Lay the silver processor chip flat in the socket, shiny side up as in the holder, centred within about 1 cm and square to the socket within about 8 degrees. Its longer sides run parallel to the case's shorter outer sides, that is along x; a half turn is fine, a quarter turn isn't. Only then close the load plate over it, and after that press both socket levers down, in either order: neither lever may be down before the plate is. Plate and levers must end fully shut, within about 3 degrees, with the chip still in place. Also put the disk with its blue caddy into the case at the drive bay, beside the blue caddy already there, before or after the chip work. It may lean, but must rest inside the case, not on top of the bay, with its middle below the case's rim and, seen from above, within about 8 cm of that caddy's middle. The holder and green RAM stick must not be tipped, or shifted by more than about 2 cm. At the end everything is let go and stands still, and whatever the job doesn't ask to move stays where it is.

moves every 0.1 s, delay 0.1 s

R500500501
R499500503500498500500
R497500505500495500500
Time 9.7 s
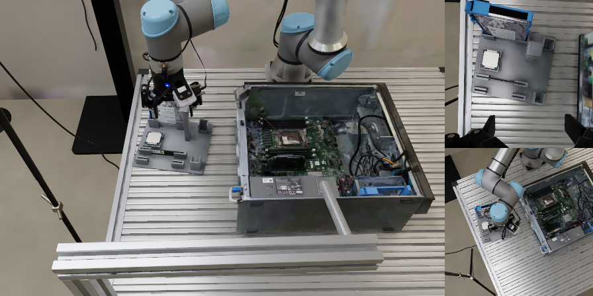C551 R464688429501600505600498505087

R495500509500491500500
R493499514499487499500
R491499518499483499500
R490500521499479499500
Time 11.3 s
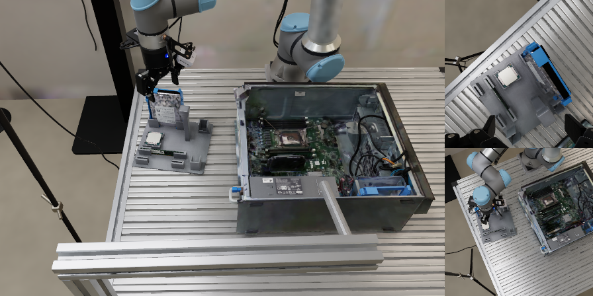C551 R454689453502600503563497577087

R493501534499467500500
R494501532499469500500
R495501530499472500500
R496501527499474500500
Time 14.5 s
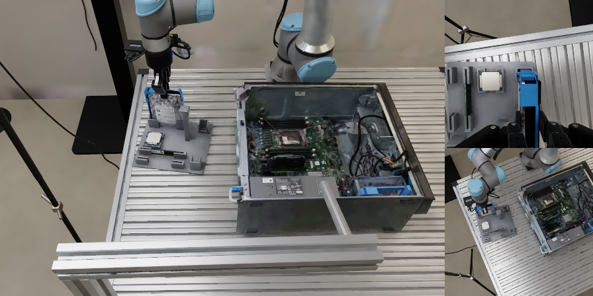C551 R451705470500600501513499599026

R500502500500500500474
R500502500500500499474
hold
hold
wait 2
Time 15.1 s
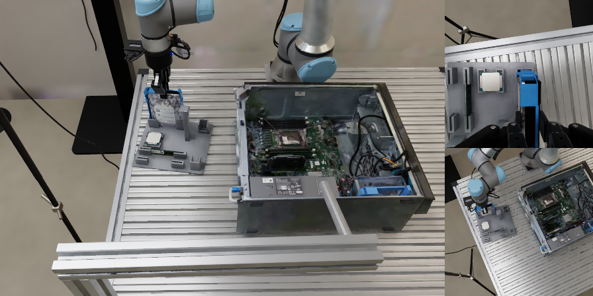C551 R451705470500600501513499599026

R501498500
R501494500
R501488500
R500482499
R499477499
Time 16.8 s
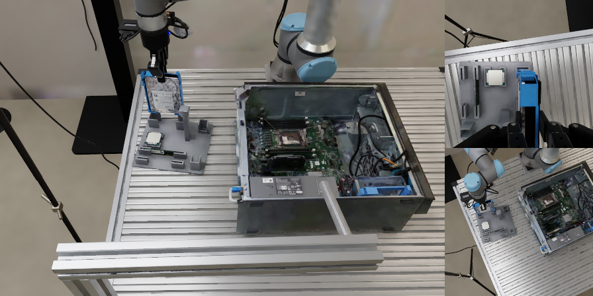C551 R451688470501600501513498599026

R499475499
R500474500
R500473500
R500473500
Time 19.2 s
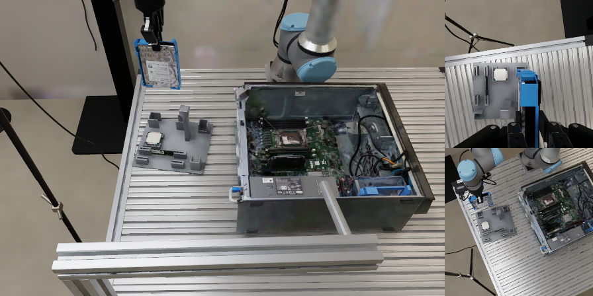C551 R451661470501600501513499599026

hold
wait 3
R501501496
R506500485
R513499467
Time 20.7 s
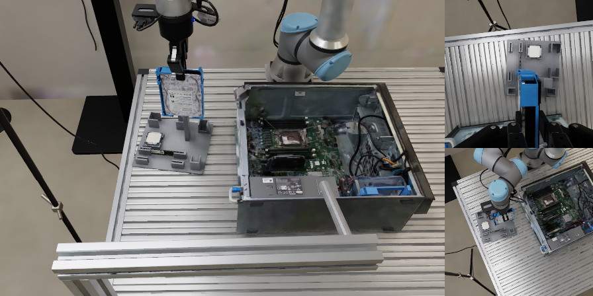C551 R472658434500600501509499600026

R599495412500496500490
R619494410500496500490
R599495429500496500490
R620495428500496500490
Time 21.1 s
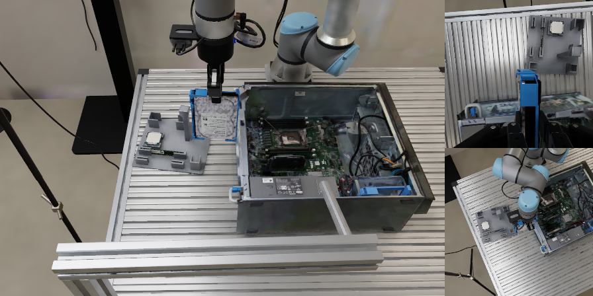C551 R492657415500600501506499600026

R590496450500497500490
R613496448500496500490
R633495450500496500490
R611496461500497500490
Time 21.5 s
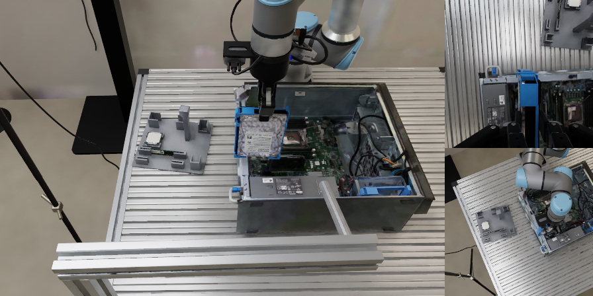C551 R522655397500600501502499600026

R627496465500496500490
R635496473500496500490
R608497482500497500490
R615497488500497500490
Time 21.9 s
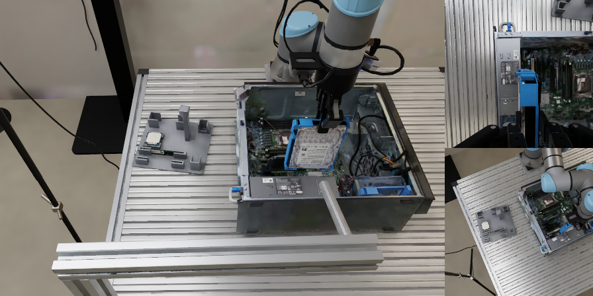C551 R552654389500600500499500600026

R613497495500497501490
R611497499500497501490
R599498503
R576499504
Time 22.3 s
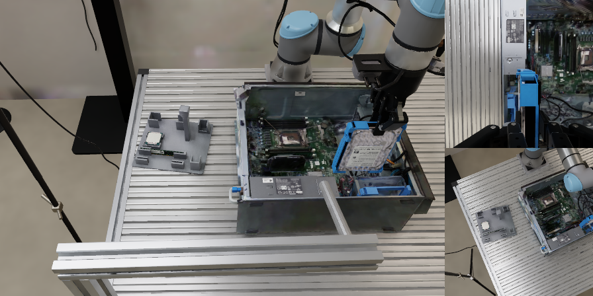C551 R579653387499600500497500600026

R550500504
R529500503
R514501501
R506501501
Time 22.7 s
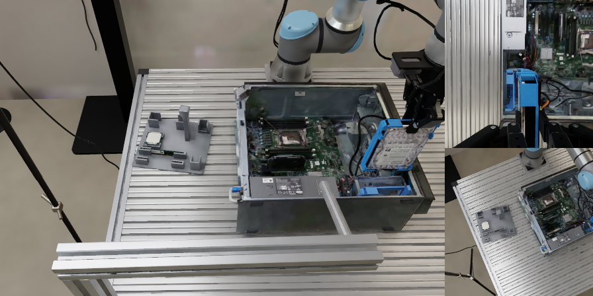C551 R594652388499600500496500600026

R502501500
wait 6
R500506499
R501512498
R501517497
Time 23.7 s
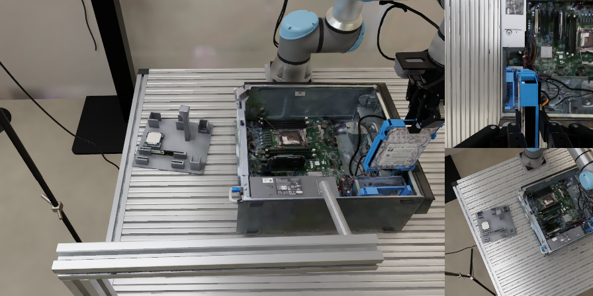C551 R595653388499600500496500600026

R501522496
R502523496
R502524496
R502525496
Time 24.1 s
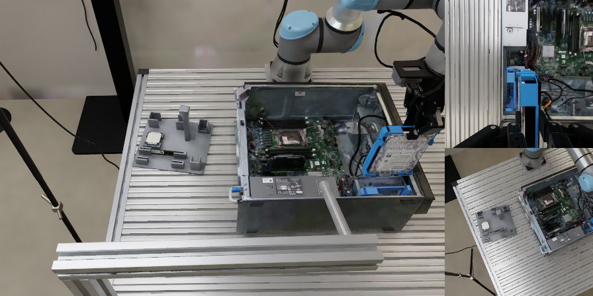C551 R595657387499600500496500600026

R502524497500500499490
R502521498
R501518499
R501515499
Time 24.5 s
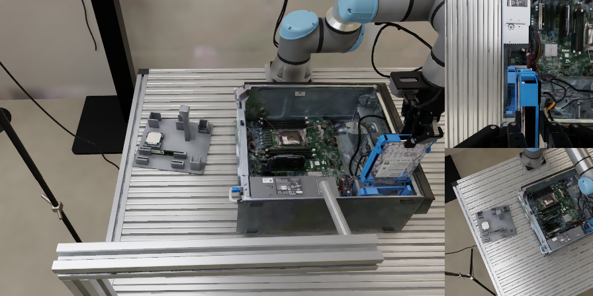C551 R596662386499600500496500600026

R500512500
R500511500
R500510501
R500509502
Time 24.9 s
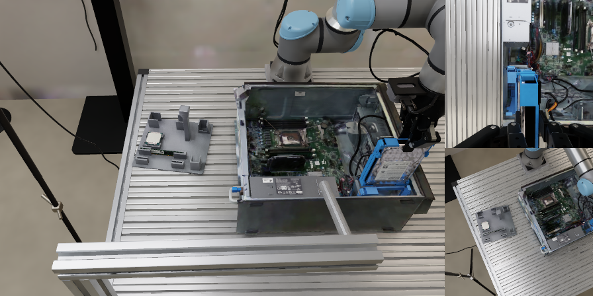C551 R596666386500600500496500600026

R500508503
R500508503
R500507502
R500507502
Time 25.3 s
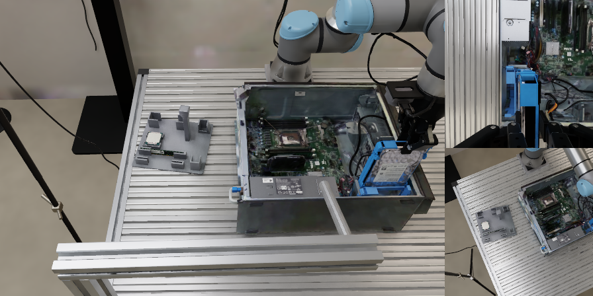C551 R596668387500600501496499600026

R500507501
R500509501
R500511500
R500515500
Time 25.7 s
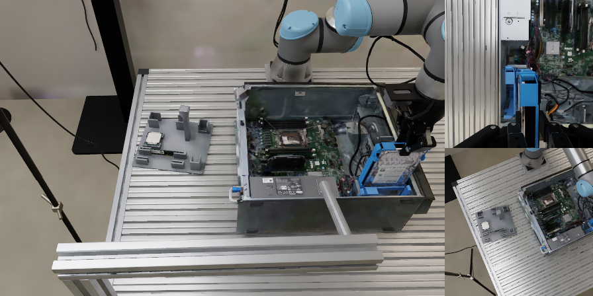C551 R596670387500600500496500600026

R500519500
R500523500
R500525500
R499525500
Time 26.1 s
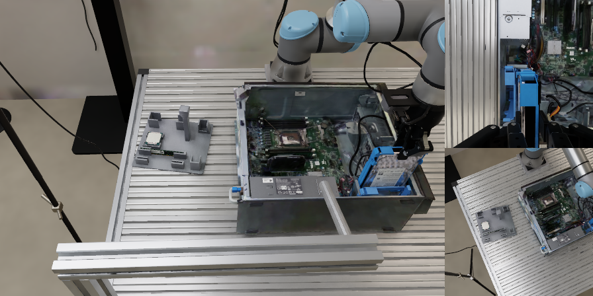C551 R596674387500600500496500600026

R499522500
R499522500
R500523500
R500524500
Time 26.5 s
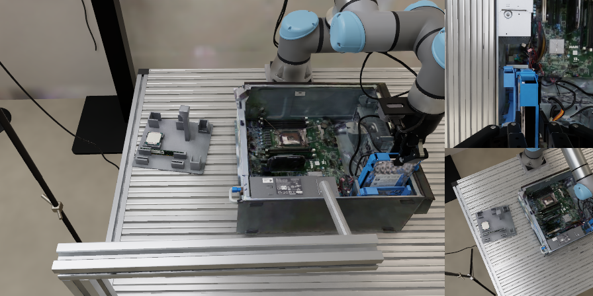C551 R596680387500600500496500600026

R500525500
R500525500
R500523500
R500523500
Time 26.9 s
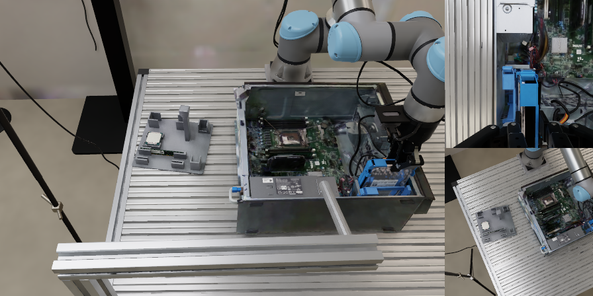C551 R596685387500600500496500600026

R500523501
R500524501
R500524501
R500525501
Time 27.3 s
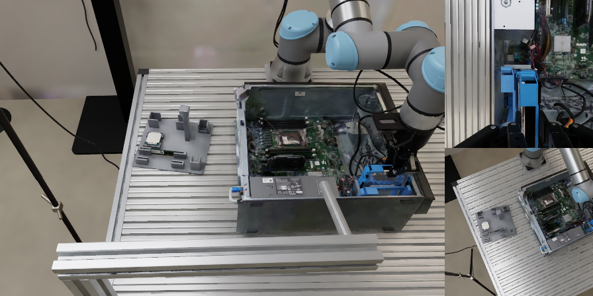C551 R596691387500600500496500600026

R500522500
R500520500
R500517500
R500512500500500500514
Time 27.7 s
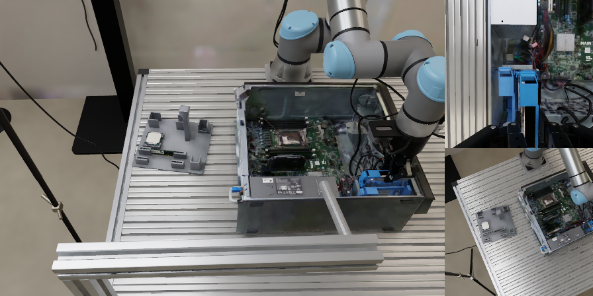C551 R595696387500600500496500600026

R500508501500500500513
R501505501500500500513
R501503501500500500513
R500502501500500500508
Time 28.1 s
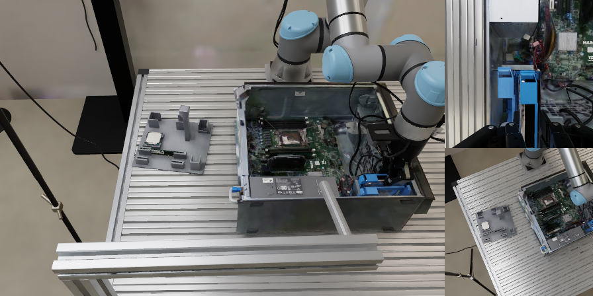C551 R595698387500600500496500600035

hold
hold
hold
hold
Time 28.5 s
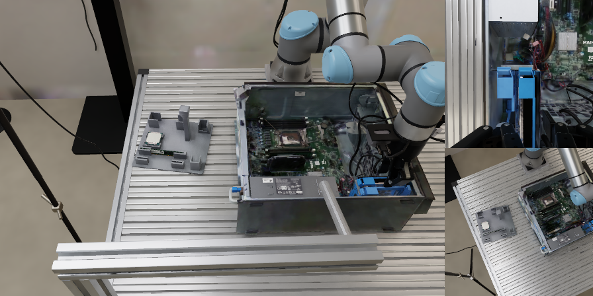C551 R595699387500600500496500600038

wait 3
R500493500500500500506
R500487500500500500506
R500488500500500500506
R500483499500500500520
R500480499500500500515
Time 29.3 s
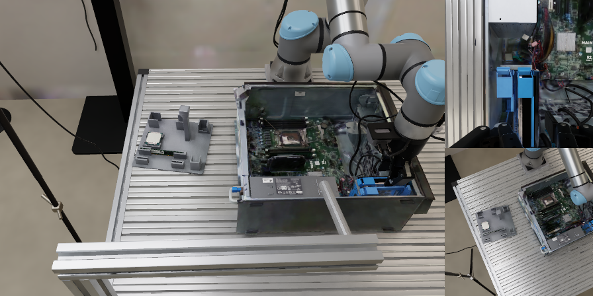C551 R595697387500600500496500600044

R500477499500500500513
R501475499500500500513
R501474500
R501474500
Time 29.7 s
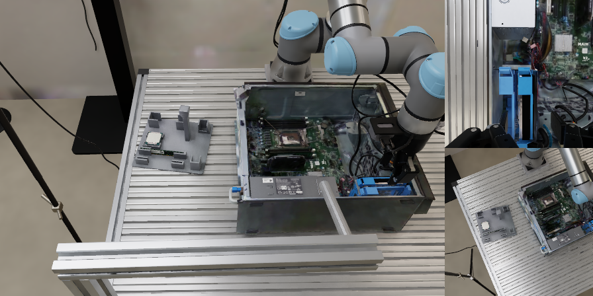C551 R595693387500600501496499600058

R500475500
R500481500
R500487500
R500492500
